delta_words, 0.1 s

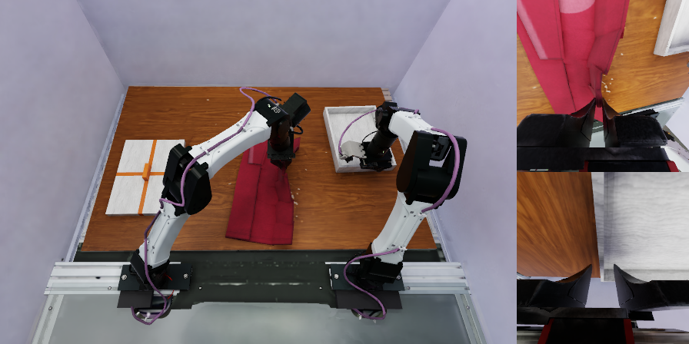R 424 804 488, 0 100 -1, -6 1 100, 44. L 90 724 439, 22 95 22, 97 -20 -11, 12. Camera 844, 1 87 49, 100 -2 0

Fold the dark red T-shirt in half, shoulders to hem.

R left 1 down 9 near 5 tipnear 1 close 1 L left 32 up 56 away 10 tipaway 2 cw 2 tipright 6 close 12
